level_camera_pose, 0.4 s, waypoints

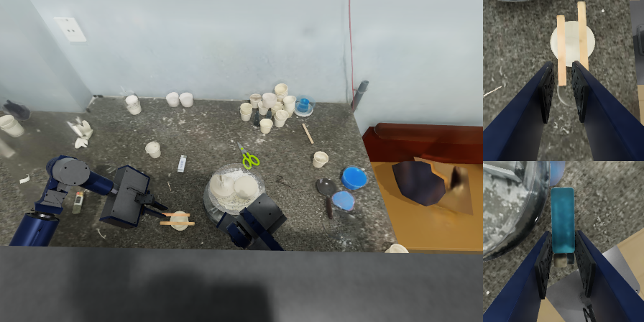R 48 719 185, 15 96 23, 84 0 -54, 22. L -244 711 263, 50 87 -1, -2 0 -100, 18. Base. Head 0 57. Camera 780, 1 84 54, 100 -2 0
R512680296515596523584500446022 L439678316550587499498500400018 B500500500 E500500

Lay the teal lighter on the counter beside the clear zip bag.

R517652300502599515598502479000 L441661316550586499499499400017 E500499
